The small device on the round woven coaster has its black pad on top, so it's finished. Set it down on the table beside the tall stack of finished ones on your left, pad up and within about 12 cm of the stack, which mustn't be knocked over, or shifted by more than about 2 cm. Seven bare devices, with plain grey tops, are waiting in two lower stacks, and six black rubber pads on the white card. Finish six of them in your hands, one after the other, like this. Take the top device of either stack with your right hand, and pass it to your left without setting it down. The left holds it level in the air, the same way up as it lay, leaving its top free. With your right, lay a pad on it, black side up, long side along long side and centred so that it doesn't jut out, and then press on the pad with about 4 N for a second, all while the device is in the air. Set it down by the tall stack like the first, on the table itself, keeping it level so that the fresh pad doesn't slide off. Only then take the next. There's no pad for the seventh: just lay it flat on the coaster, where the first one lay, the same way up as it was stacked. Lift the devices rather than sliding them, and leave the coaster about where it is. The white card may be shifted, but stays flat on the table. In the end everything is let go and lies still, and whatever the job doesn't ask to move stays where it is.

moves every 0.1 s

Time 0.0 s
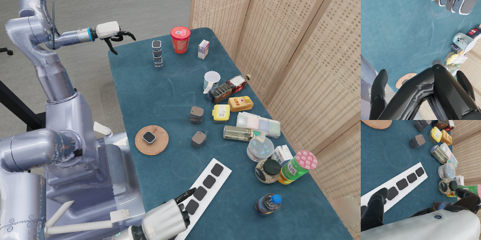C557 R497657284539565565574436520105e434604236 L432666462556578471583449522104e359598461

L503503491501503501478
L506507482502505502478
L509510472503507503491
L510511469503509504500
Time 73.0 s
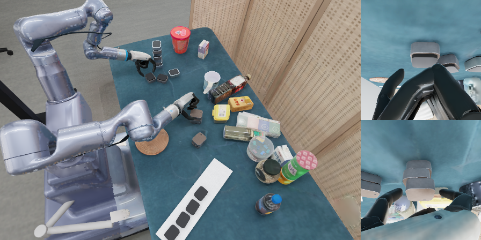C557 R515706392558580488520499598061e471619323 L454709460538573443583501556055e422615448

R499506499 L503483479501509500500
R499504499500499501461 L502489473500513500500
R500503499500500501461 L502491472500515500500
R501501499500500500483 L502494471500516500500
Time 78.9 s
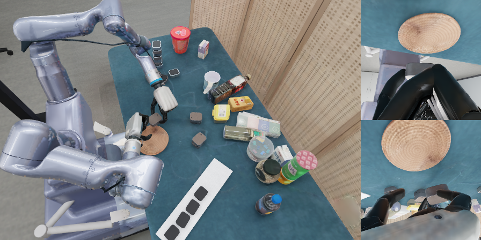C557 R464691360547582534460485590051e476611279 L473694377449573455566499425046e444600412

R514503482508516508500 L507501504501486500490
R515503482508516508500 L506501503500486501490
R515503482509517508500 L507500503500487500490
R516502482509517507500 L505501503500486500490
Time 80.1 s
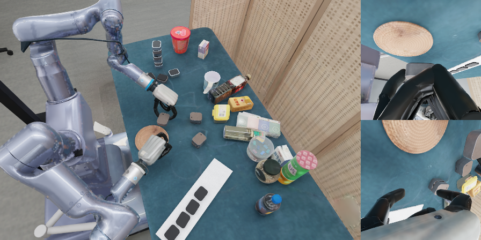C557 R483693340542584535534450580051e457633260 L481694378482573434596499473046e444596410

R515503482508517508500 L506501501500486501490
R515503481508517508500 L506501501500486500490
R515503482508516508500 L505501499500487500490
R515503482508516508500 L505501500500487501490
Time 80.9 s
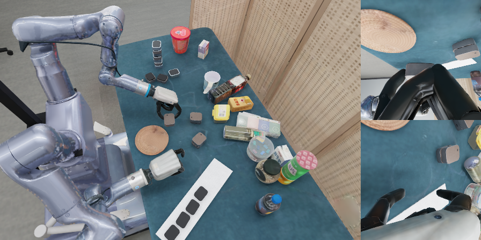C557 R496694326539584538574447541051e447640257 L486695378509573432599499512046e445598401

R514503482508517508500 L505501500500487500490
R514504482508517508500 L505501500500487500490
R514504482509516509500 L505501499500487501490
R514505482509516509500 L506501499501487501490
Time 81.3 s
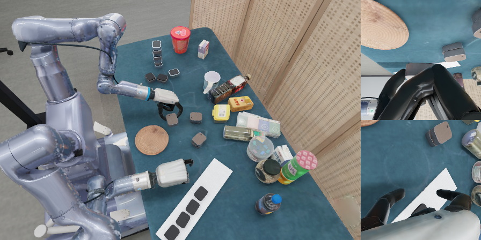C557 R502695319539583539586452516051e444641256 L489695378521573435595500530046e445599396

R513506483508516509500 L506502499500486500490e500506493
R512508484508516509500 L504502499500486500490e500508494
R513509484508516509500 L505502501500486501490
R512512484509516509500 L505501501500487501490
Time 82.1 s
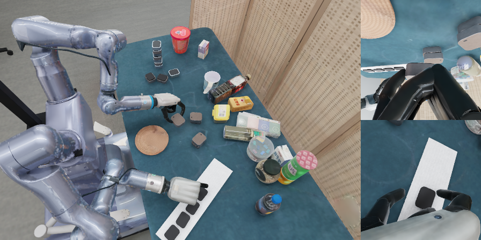C557 R513702306539582542591475466051e442647260 L494695377544573447578500563046e444603388

R504510495504508505500 L502501500500493500490
R505512494505510505500 L503501500500492500490
R505513494505510505500 L504500499500493500490
R502508497503505504500 L501501500500496501490
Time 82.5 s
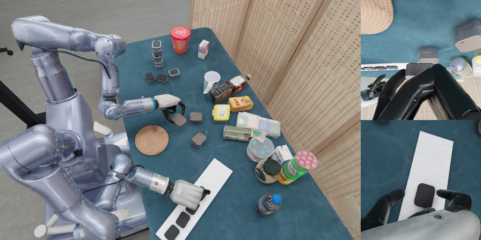C557 R515705304539582542587482455052e442649263 L495695377548572451571500570046e443605385

R501506498503504503500 L501501500500497500490
R501507498503505503500 L502501500500496500490
R502508497503505503500e506500506 L502501499501496500490
R502508497502505503500e508499505 L502500499501497500490
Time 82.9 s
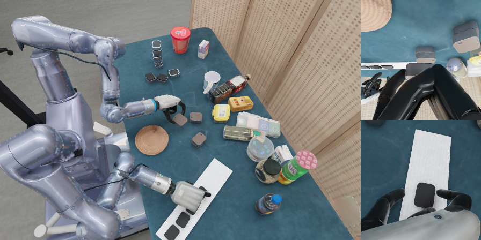C557 R516708303539581543584487447052e443649265 L496695377551573454567500574046e442606384

R502507496501505503500 L501501500500497500490
R502507497503505503500 L501500500500496500490
R500505499502503503500 L500501500
R499503500
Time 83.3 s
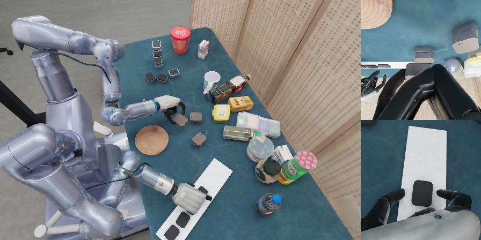C557 R517709302539581543581491443052e444650266 L496695377553572456564500577046e442607382

R499502501
R499502501
R499501501
R498502500
R499501500
hold
R501505499502504502500
R502509497504507503500
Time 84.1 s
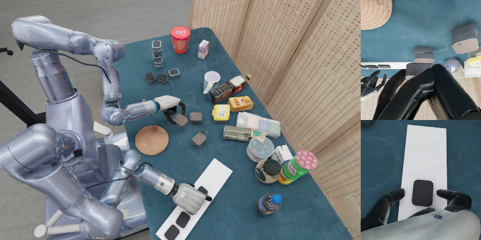C557 R517711301539581543579494440052e444650267 L496696377553573456564500577046e442607382

R502510497504507503500
R502508498503506503500
R502505499502504502500e508497504
R501505500e509496502
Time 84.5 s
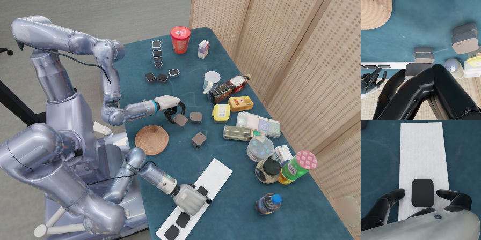C557 R518714301539581544575499434052e445651270 L496696377553573456564500577046e442607382

R501506498
R501507498500501501500
R500505500
R500502500
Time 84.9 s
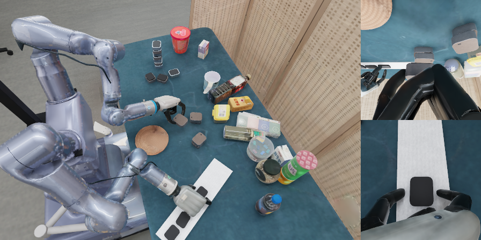C557 R518716301539581544574500433052e446650270 L496696377553573456564500577046e442607382

hold
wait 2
R500502499
R500505499
R500505500
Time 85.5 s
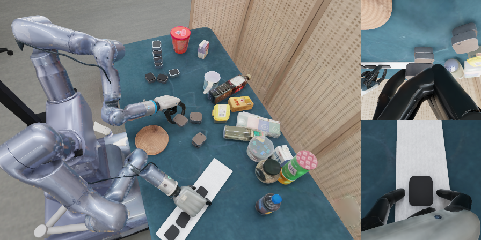C557 R518717300539581544574500433052e446651271 L496696377553573456564500577046e442607382

R500504501
R500503501500500499470
R500502501500499499470e508495501
R500501501500499500488e510494500
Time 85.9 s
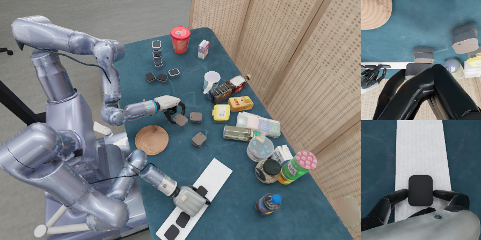C557 R518718301540580544574500433039e447650271 L496696377553573456564500577046e442607382

R500500499499500501493
R499490501500500500493
R499481503500500500493
R500478511500495500490
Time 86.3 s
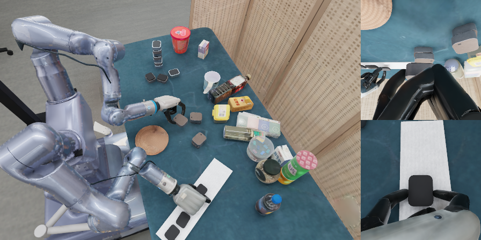C557 R517714302538581545576500435039e449648270 L496696377553573456564500577046e442607382

R500481519500489500490
R500484524500483500490
R500487525500481499490
R500488524500480499490
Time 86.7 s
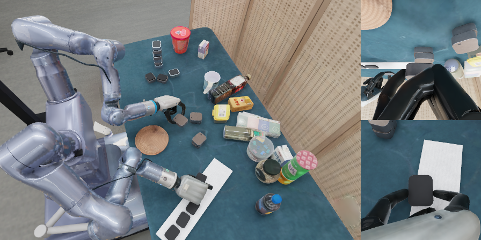C557 R517707312527580553589500454039e452643265 L496696377553573456564500577046e442607382

R498490524499480500490e513477486
R499489524499480500490e514475488
R499489526500480500490
R499489526500480500490
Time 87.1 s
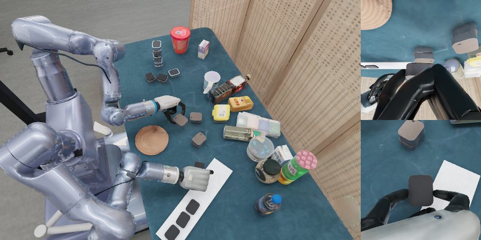C557 R517703323511581558598500481039e456634260 L496696377553573456564500577046e442607382

R499489526500479500490
R499488526500479500490
R498489526500480500490
R498489526500480500490
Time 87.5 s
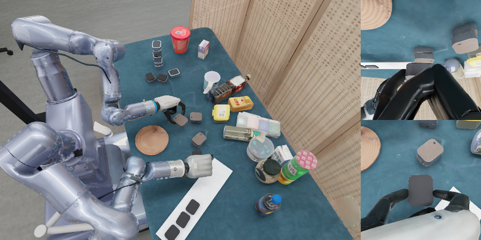C557 R516699334494580559599500510039e460624257 L496696377553573456564500577046e442607382

R499489525499480500490
R500489525499480500490
R499489526500480500490
R499489525500480500490
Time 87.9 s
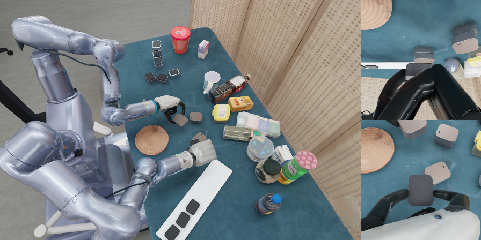C557 R515695343480581555594500534039e464617258 L496696377553573456564500577046e442607382

R499488525500479500490
R498489526500479499490
R497490526499480499490
R493492527499480501490e505509510
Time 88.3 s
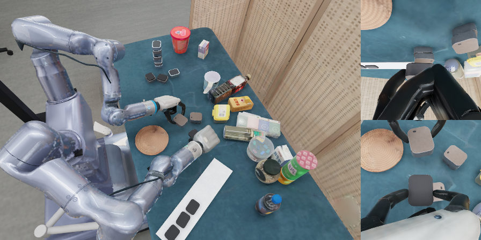C557 R515691354464582545578499563039e466616261 L496696377553573456564500577046e442607382

R491491528500479501490
R486493530502486502490
R482496530501491501490
R488498518500496501490
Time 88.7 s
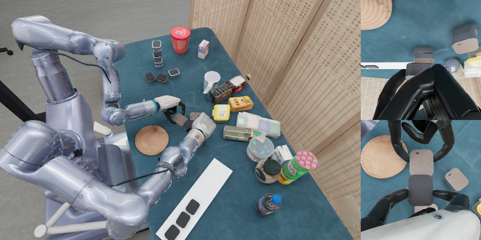C557 R510689365456581538565500576039e469619266 L496696377553573456564500577046e442607382

R489499513
R487501512
R485501514
R493500508
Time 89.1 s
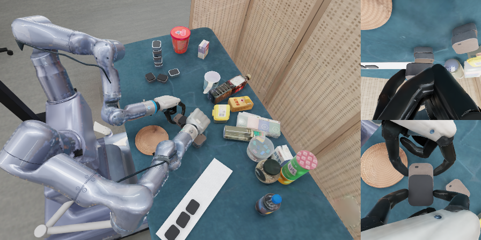C557 R505689370455581538565500576039e471616269 L496696377553573456564500577046e442607382

R495500506
R494501506
R492501507
R494501506e506492508
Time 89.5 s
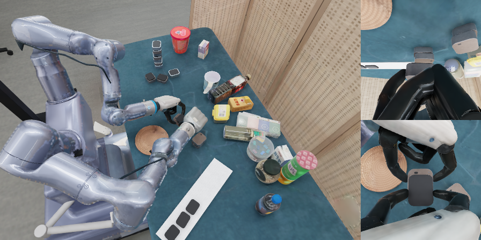C557 R503690372456581538565500576039e472616270 L496696377553573456564500577046e442607382

R495501505e505492507
R497502503499498497490
R497503503
R496504504
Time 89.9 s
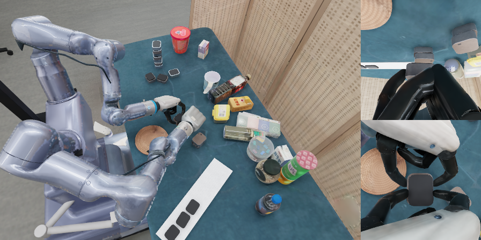C557 R501691373456581538564499577039e473615272 L496696377553573456564500577046e442607382

R497502502
hold
hold
hold
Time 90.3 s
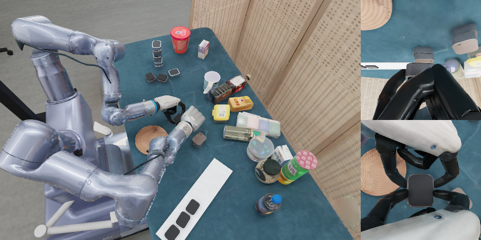C557 R500691374456581538564499576039e473615273 L496696377553573456564500577046e442607382

R500500500500501501519
R500500500500501501519
R500498500500500500511
R501496500
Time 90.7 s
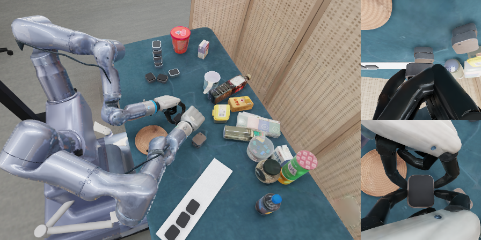C557 R500691374455581538565500576043e474614273 L496696377553573456564500577046e442607382

R500494501
R498493502
R498498502500500500466
R498503501500501500466
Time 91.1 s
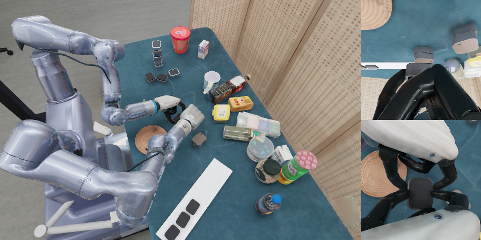C557 R500690374456581538565499576023e474612273 L496696377553573456564500577046e442607382

R499506501500501500486
R499507501
R500506500
R500505499
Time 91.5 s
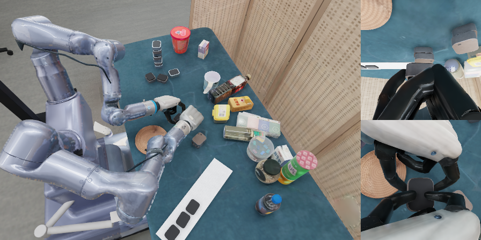C557 R499691375456581538565499576013e474614274 L496696377553573456564500577046e442607382

R501503499
R501502499
R501502499
R501502499
R501502499
R501501499
R501501499
hold
hold
R501500499
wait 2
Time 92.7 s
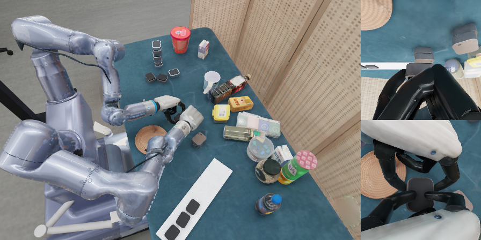C557 R499692375456581539565499576013e474615274 L496696377553573456564500577046e442607382

hold
hold
hold
hold
hold
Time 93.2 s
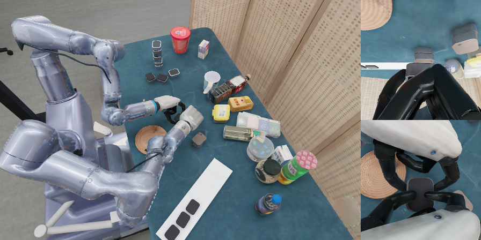C557 R499692375456581539565499576013e474615274 L496696377553573456564500577046e442607382

hold
hold
hold
hold
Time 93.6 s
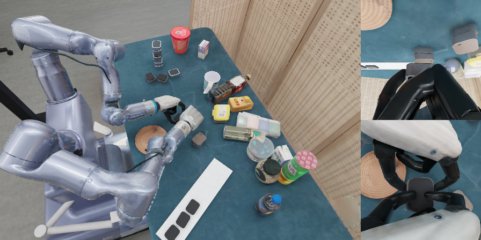C557 R499692375456581539565499576013e474615274 L496696377553573456564500577046e442607382

hold
hold
hold
R500495499 L500501500
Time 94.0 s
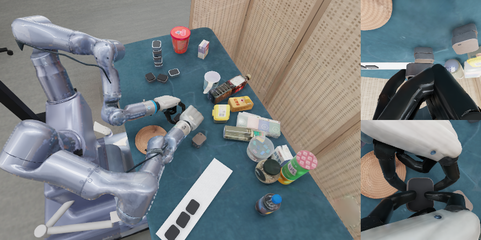C557 R499692375456581539565499576013e474614274 L496696377553573456564500577046e442607383

R500491499 L500503500
R503491498 L494504510
R506493496 L488504519500501501490
R508494495499499499500 L484504529501502501490
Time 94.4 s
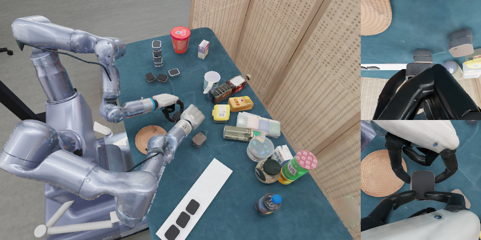C557 R500689374456581538565500576013e474612273 L493696381553572455565500576046e443607386

R509495495499499498500 L483504531
R509498499498497495540 L481505533501502501490
R508501501497496493540 L482504533
R506503504496495492539 L482504534500502501490e503504527
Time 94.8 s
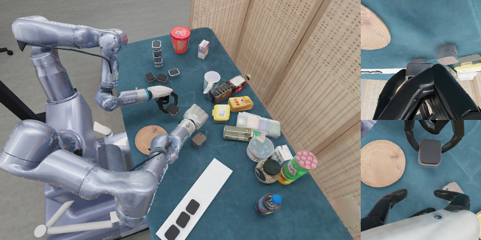C557 R504689373461586533561498579048e474611273 L486698394551572454567500574046e444606394

R504504506496495491523 L482504533500502501490e502506528
R505504507497495491513 L481504533501502500490
R505505507497495492505 L481504532
R504505507496496492500 L481505533501502501490
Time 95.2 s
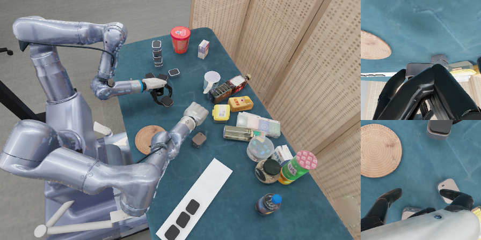C557 R506691375470592526555495583061e476611278 L479699406550572452569500572046e444608403

R502505508496496492500 L481504533
R503504508497495492500 L481504533501502501490
R503505507497495492500 L481504532e495508529
R503506507497496492500 L481504533500502501490e493509531
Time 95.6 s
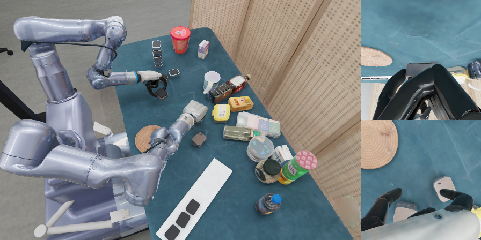C557 R507693377480596519549493587061e477610283 L472700419548572451571500570046e443611413

R502505508497496492500 L480504533500502501490
R503505507496495491500 L480504533501502501490
R503505507496495491500 L480505532501502501490
R503505507497496492500 L480505533500502501490
